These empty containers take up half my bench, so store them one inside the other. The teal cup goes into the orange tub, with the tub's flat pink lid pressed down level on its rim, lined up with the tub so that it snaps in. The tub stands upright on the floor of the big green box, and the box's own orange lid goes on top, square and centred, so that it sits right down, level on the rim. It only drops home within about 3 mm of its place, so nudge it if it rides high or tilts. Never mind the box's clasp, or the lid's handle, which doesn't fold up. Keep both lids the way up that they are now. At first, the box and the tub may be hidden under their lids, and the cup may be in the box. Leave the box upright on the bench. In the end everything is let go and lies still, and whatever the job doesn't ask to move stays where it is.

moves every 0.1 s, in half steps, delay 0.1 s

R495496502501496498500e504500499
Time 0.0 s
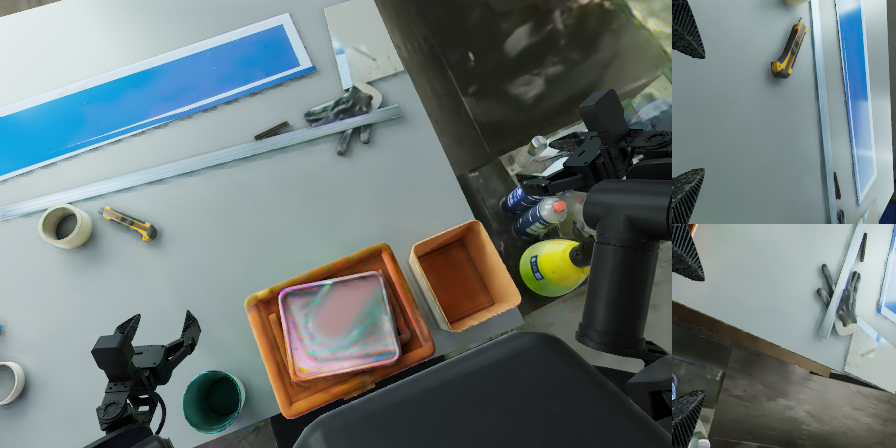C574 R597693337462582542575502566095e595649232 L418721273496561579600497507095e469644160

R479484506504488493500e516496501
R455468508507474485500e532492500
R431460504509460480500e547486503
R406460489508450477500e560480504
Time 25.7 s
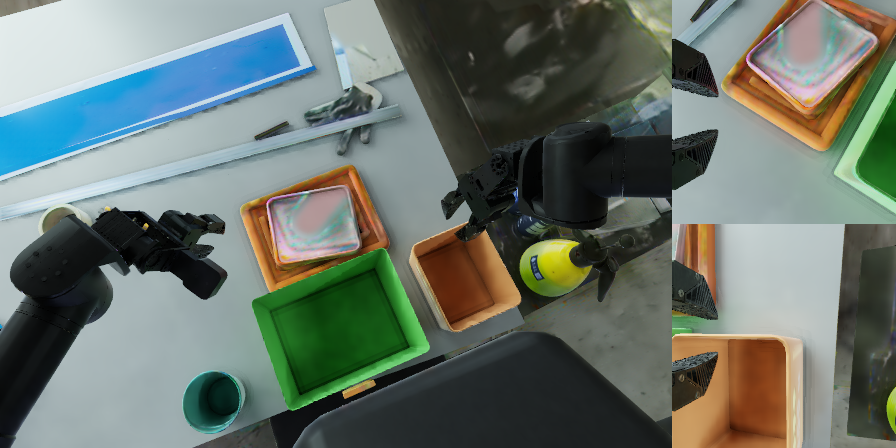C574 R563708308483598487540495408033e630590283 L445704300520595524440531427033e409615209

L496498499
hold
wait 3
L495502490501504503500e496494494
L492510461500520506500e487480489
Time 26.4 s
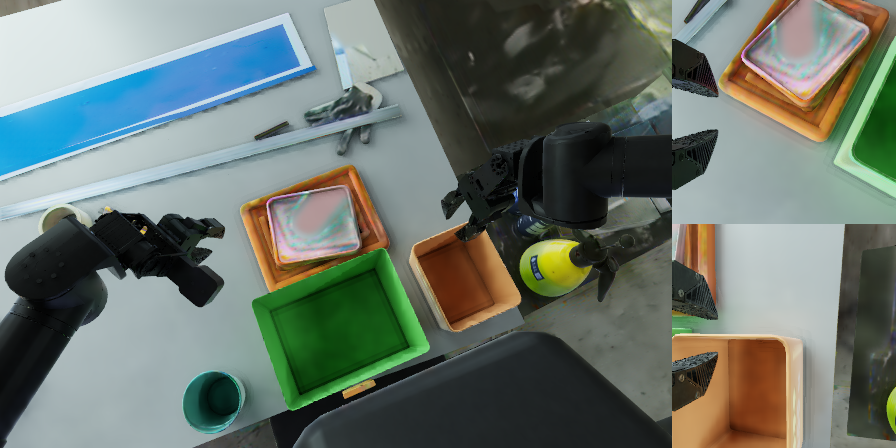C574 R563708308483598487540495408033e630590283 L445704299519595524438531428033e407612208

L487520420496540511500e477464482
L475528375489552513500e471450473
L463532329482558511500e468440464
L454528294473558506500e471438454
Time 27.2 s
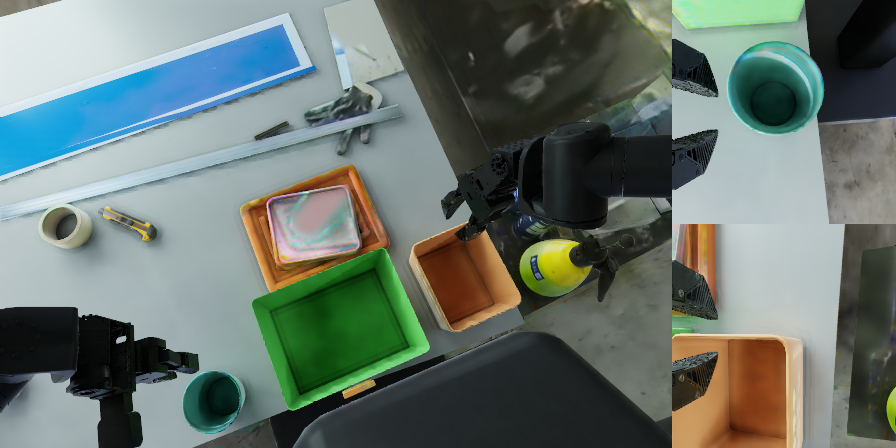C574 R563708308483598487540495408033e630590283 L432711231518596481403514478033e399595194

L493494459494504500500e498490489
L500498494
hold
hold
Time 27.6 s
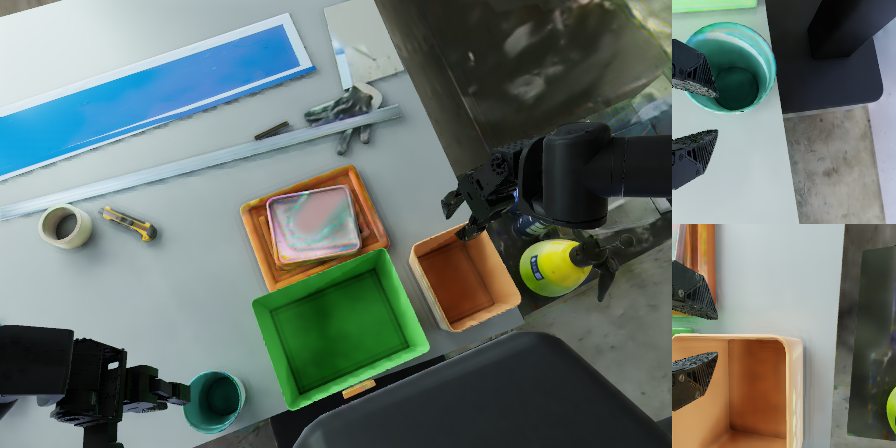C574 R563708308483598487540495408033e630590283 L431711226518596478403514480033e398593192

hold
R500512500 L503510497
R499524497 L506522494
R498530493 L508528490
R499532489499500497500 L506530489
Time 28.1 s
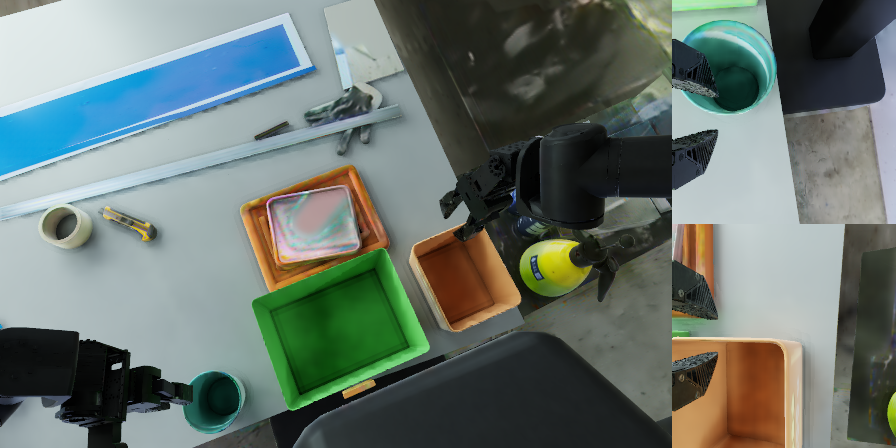C574 R562711308482598488540495408033e629591284 L432714225518596478403514480033e398594192

R499534491 L506530489
R499526491 L506524489
R499526491 L506522489
R498530493 L505526491
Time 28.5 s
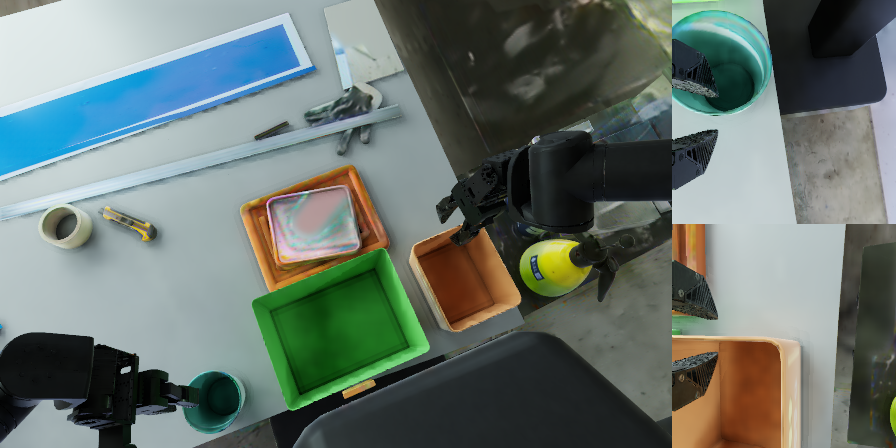C574 R562716308483598488539495408033e627594285 L433719224518596478403514480033e399596194

R497532490e481508513 L508530490
R498532489e480508514 L505530491
R499518497498500499467 L503518492499500497467
R498506499500502500467 L501506496498500499467
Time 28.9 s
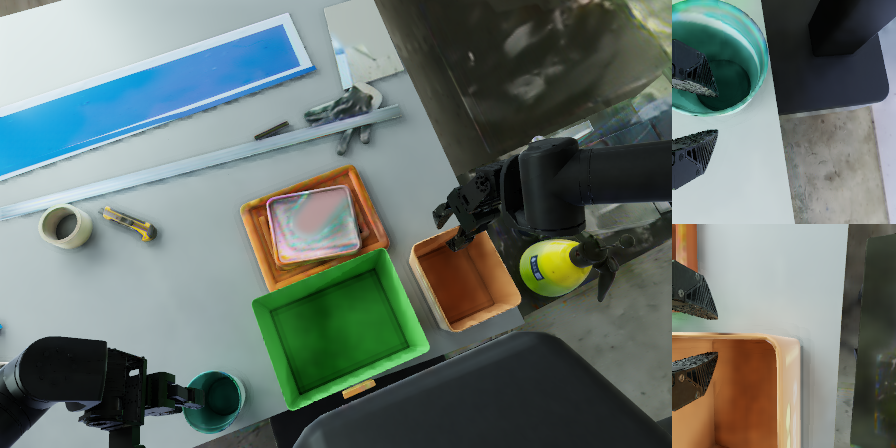C574 R561721306483598487539494408023e624595287 L434724223519596478403514479023e399598195

R500502500500500500477 L499502497500500500477
R501502498500500500495 L501502498500500500495
R500502500
hold
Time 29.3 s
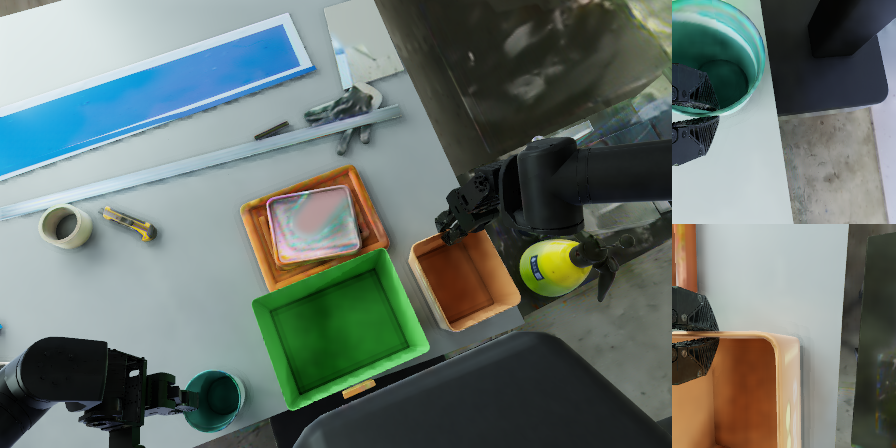C574 R561722306483598487539494408002e624595287 L434724223519596478403514479005e399598195

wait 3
R500488500 L501488498
R500476500 L500476500
R500474500 L501474503
R499472502 L500474506
R500468500 L501470504
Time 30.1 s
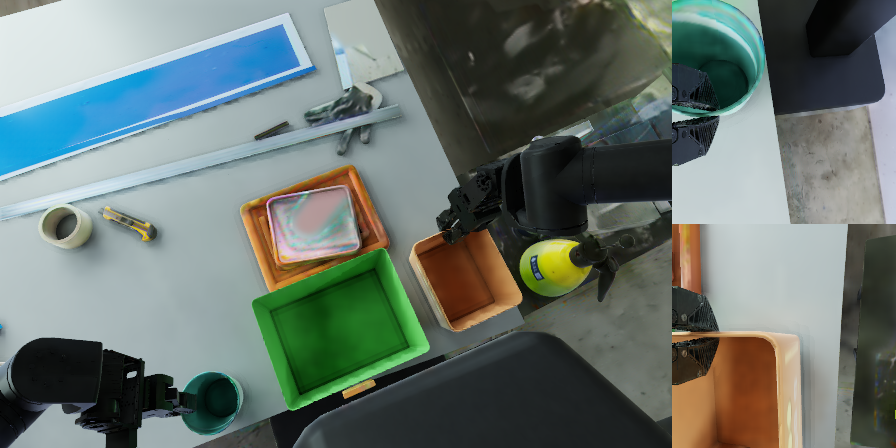C574 R561718306484598487539494408002e625593286 L434720222518596477403514479005e399596193

R499466502 L501468504
R499466504 L501468504
R497464503 L501468504
R499464504 L500466506
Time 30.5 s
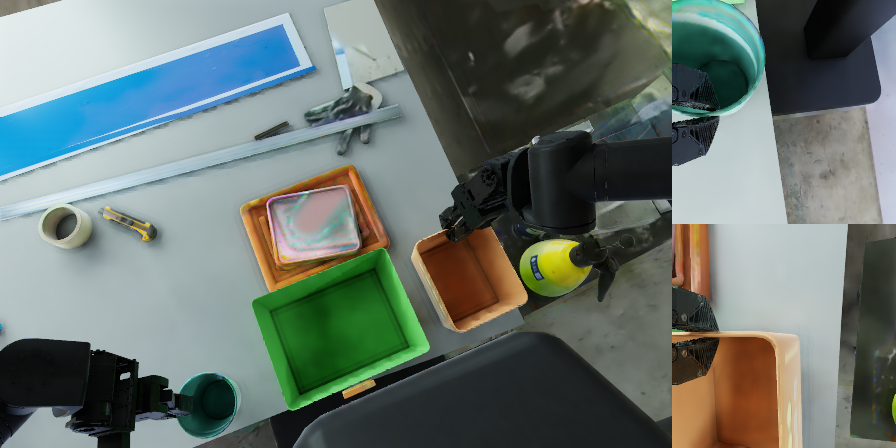C574 R562712306484598487539494408002e628591285 L434714222518596477403514479005e398594191

R499464504 L501466504
R499466504 L501468504
R497466503 L501468504
R497464501 L500468506
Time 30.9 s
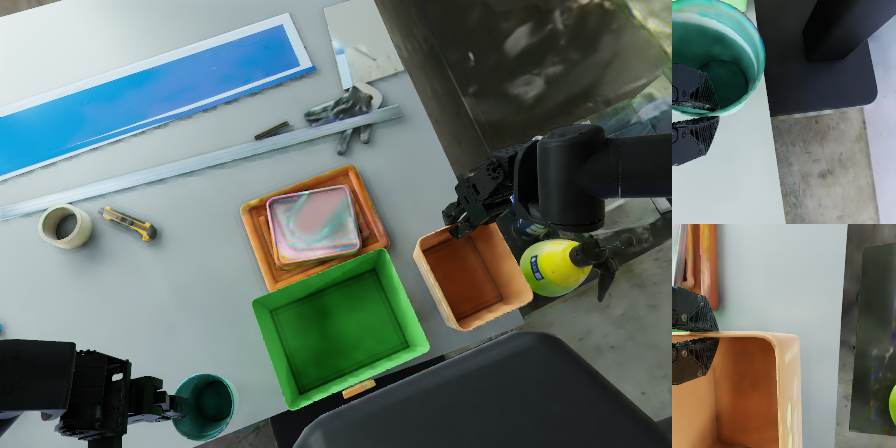C574 R562706306484598487539494408002e630588284 L434708222518596477403514479005e398591188

R497464501 L500468506
R497464503 L501468504
R499464504 L501468504
R499464504 L501468504
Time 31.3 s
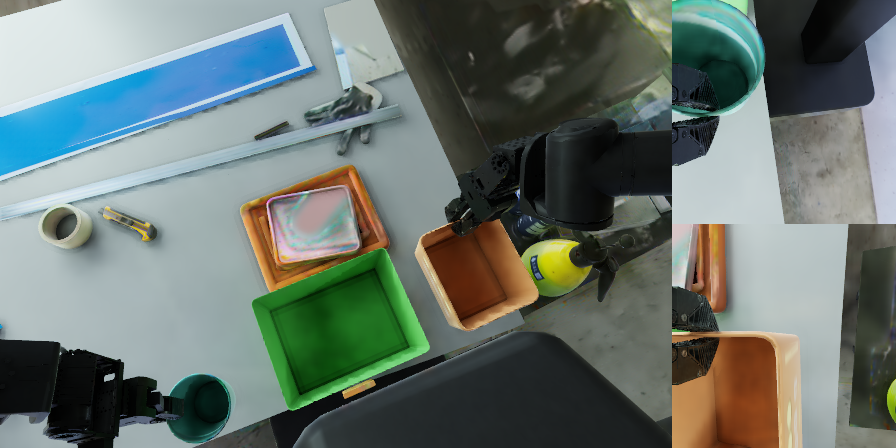C574 R561700306484598487539494408002e632586283 L434702222518596477403514479005e398589186

R499464502 L501466504
R497464501 L501466504
R497466501e506480496 L501468504
R497466503e506480496 L501468504
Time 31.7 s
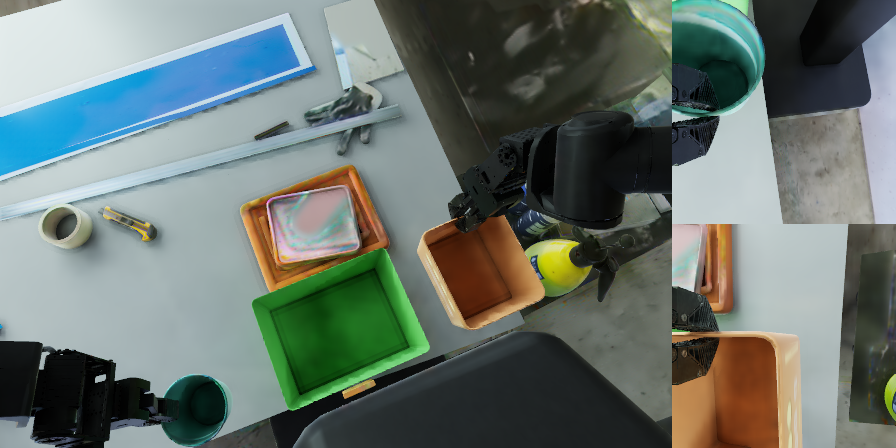C574 R561694306484598487539494408002e633583281 L434696222518596477403514479005e398586183

R499464504 L501468504
R499464502 L500468506
R499464502 L501468504
R499464502 L501468504
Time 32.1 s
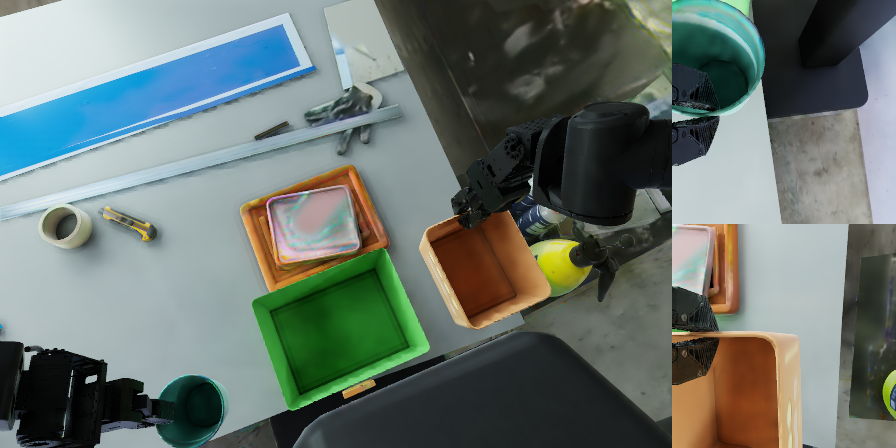C574 R562688306484598487539494408002e635581280 L434690222518596477403514479005e398585181

R499466502 L499468504
R497466501 L499468504
R497464501 L501468504
R497464501 L501468504
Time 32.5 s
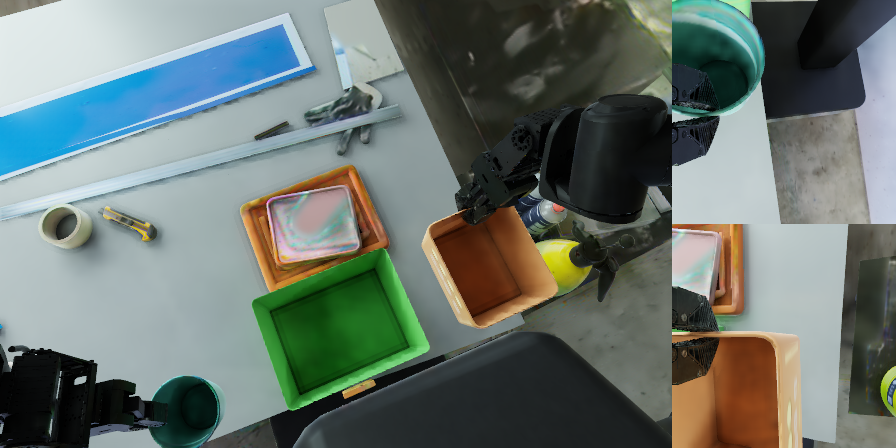C574 R562682306484598487539494408002e636579279 L434684222518596477403514479005e398583179

R497464501 L501468504
R497466501 L501468504
R497466501 L501468503
R500464500 L499468502
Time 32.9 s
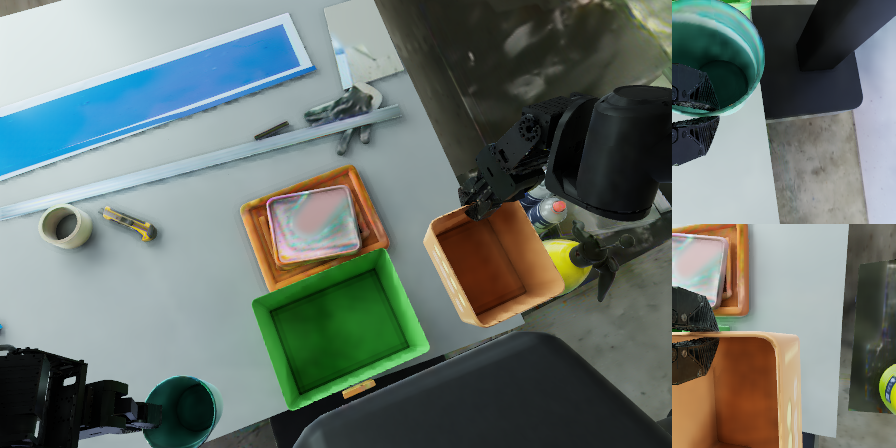C574 R561676306484598487539494408002e637578277 L434678222518596477403514479005e398581177

R500464500 L499468504
R499466502 L501468504
R498478499 L501480504
R498488499 L501492503
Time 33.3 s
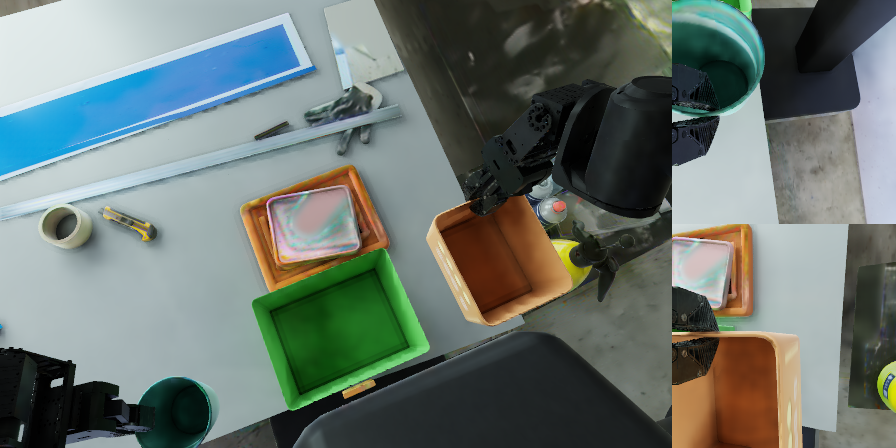C574 R561671306484598487539495408002e638577276 L434673222518596477403514479005e398580176

R499494497 L501496503
R501494498 L501496503
R501496498 L501496503
R499496497 L501496503
hold
